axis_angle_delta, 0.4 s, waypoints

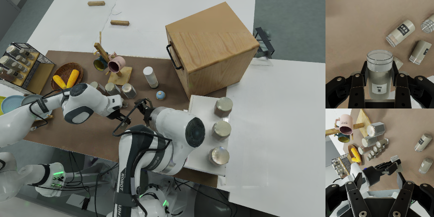R 419 -332 342, 28 70 -66, -53 -46 -71, 68. L 412 -175 138, -7 -20 -98, -28 -94 21, 40. Camera 246 -572 936, 31 23 -92, 20 -96 -17

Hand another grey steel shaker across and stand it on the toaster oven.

right position: 0.8 1.3 -0.8; rotation: 0.86 -0.26 -0.44 0.8; gripper: 6.8
left position: 0.9 -1.7 6.7; rotation: -0.15 0.41 0.90 44.1; gripper: 0.0
